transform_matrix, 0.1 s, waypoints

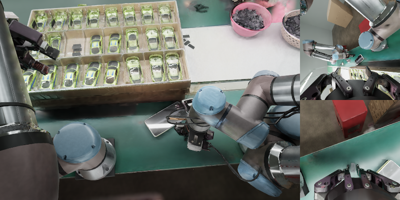R 41 -53 10, 0 1 -100, 36 93 1, 27. L 143 320 378, -23 -75 -62, 18 59 -79, 87. Camera -196 112 788, 47 -3 -88, -9 -100 -1
right matrix: -0.932 0.362 0.002 0.041 0.362 0.932 0.005 -0.053 0.000 0.005 -1.000 0.010; gripper: 0.027
left matrix: -0.957 0.178 -0.228 0.143 0.290 0.590 -0.754 0.320 0.000 -0.788 -0.616 0.378; gripper: 0.087

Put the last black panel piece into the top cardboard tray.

right matrix: -0.930 0.368 0.005 0.041 0.368 0.930 0.004 -0.053 -0.003 0.006 -1.000 0.013
left matrix: -0.957 0.178 -0.228 0.143 0.289 0.589 -0.755 0.320 0.000 -0.788 -0.616 0.377
